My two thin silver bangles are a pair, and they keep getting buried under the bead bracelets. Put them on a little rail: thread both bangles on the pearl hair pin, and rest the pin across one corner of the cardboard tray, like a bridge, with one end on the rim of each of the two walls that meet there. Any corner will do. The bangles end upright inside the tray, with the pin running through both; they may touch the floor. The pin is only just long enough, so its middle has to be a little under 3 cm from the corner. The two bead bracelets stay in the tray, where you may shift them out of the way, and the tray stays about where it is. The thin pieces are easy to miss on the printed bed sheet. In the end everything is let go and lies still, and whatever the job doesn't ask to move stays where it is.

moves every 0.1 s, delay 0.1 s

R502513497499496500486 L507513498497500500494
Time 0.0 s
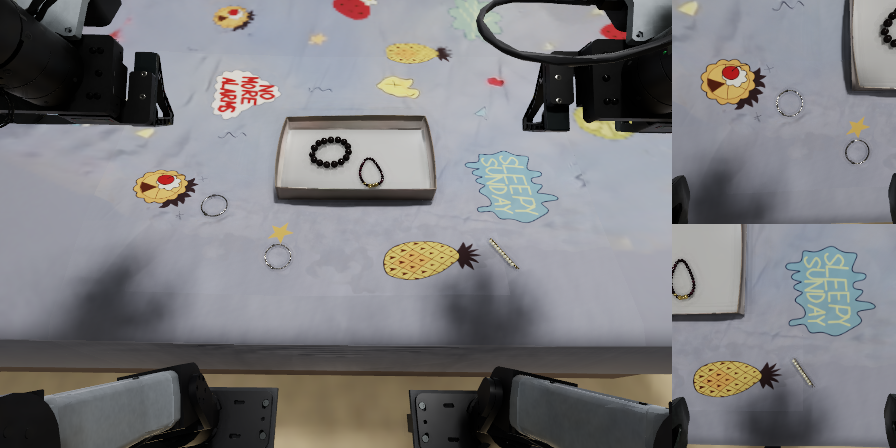C561 R564572322498590544600502500098 L442572324500589545600501498098

R504525494499492499486 L515526495494500500494
R505536492498489499492 L521536493491500500500
R502523495501490499500 L514522495496499501500
R501520498503488499485 L512519497498498501492
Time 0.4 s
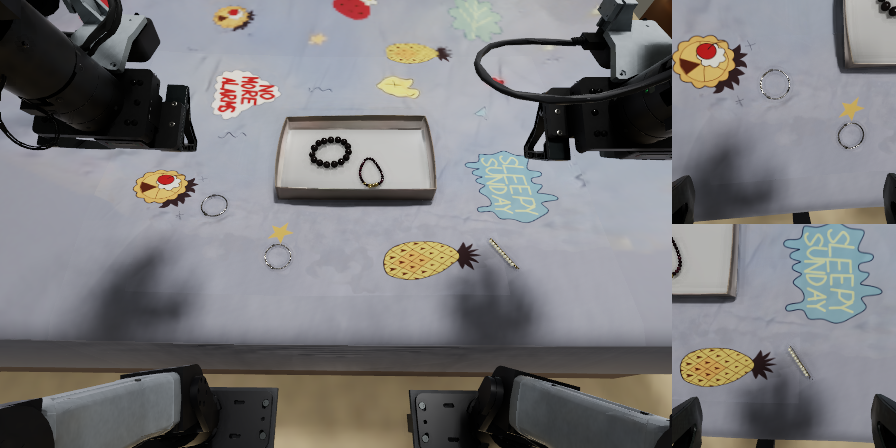C561 R566582320497592538600502504085 L448582322503594535600499494093

R502522499504486499485 L513521497498497501492
R503531495502485500492 L519529495495498501500
R501522497502487500500 L514521497497498501500
R500522498503486500485 L513522498497497501493
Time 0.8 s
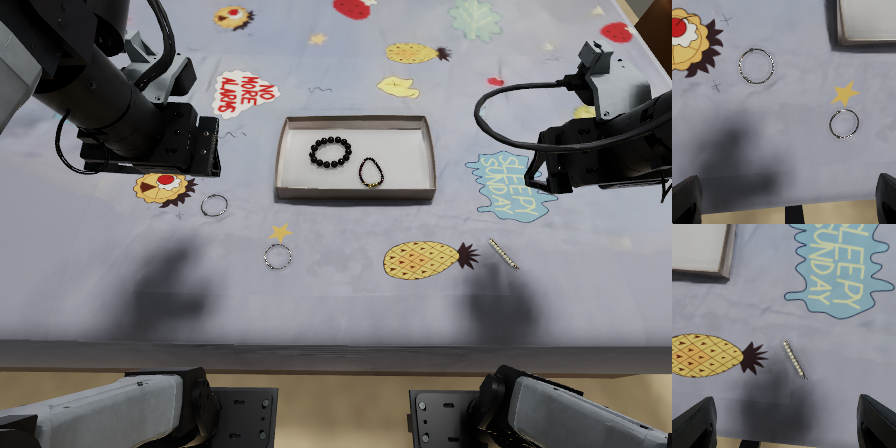C561 R568592317494593535599502514071 L454592319502596527600500493086

R500523498504485500485 L513525498496497501493
R502532494502485500492 L519533495494498501500
R500523497502487500500 L514524497496498501500
R500522498503486500486 L513525498495497501492
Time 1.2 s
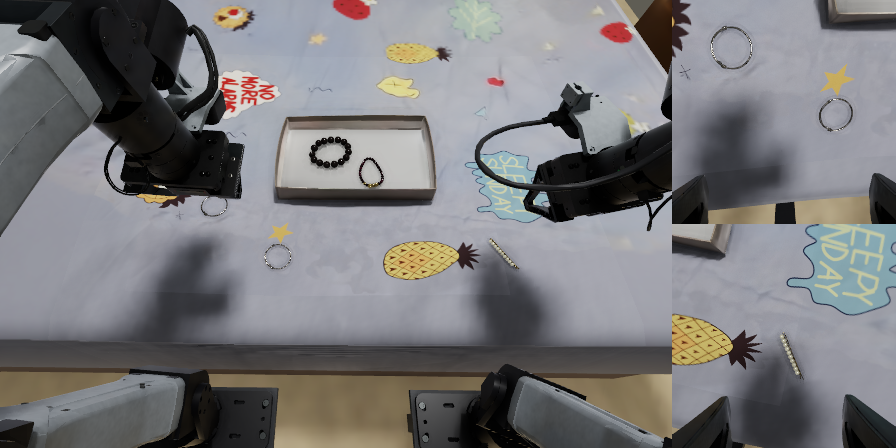C561 R569602315490594533597502524056 L459601317502598520600500493079

R500524498504485500486 L514529499494497501492
R502533494502485500492 L519537496492498501500
R499524496502487500500 L514529497494498501500
R500523498502487500485 L514528498494497501493
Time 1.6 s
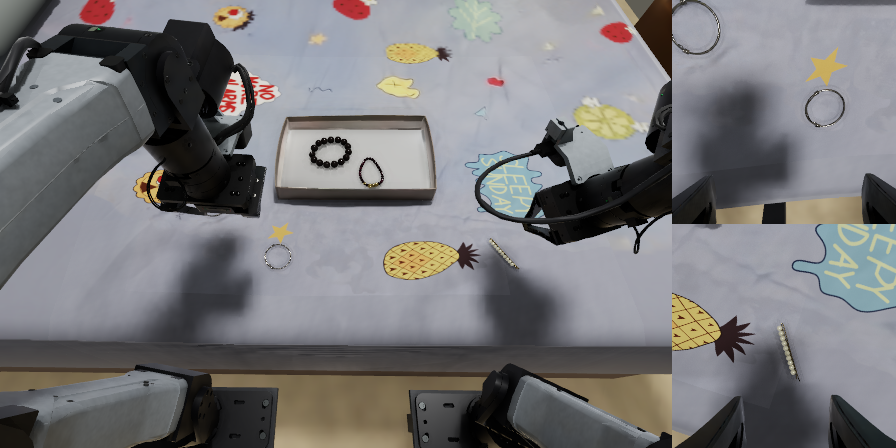C561 R571611313488594531594501534043 L465611315501599512600500492072

R501527498502486500485 L515529498494497501493
R501534494500486501492 L518535495492498501500
R499529495500488502500 L514529495493498501500
R498523498501489502491 L511524497495498500495
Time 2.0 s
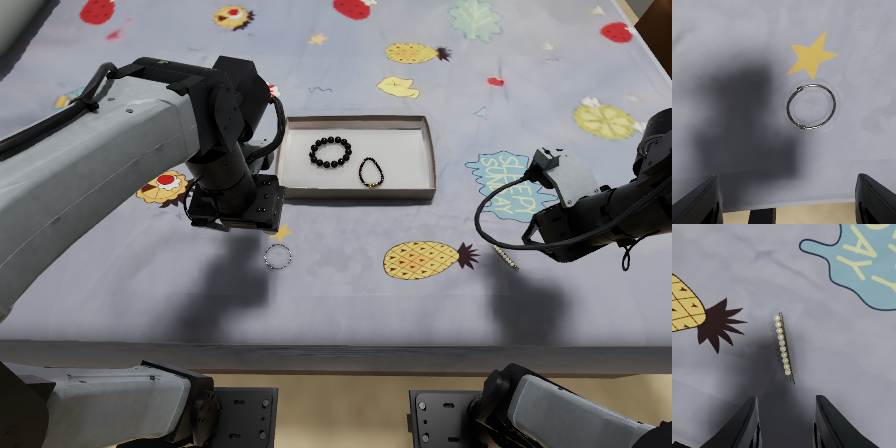C561 R572619311486595529591500542029 L469619314500600506600500493066

R498519500502491502491 L508520499497498500495
R497520499501492502495 L508521498497498500500
R496519498501494503500 L507519497497498500500
R495515498501495503500 L506516497497499500500
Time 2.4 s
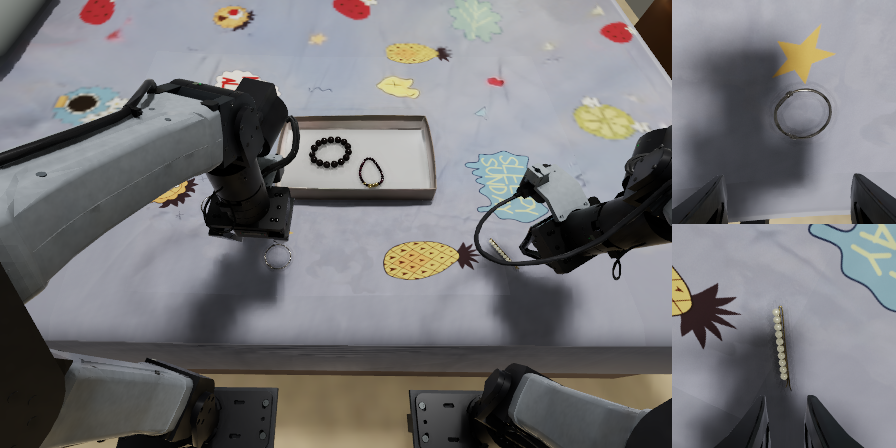C561 R573625311485595529587499548021 L471625314499600503600501493061

R495512498501496503500 L505513497
R495511498500496503500 L504512497497499500500
R495511498500496503500 L504512496497499500500
R494512497499496504500 L504512495497499500500
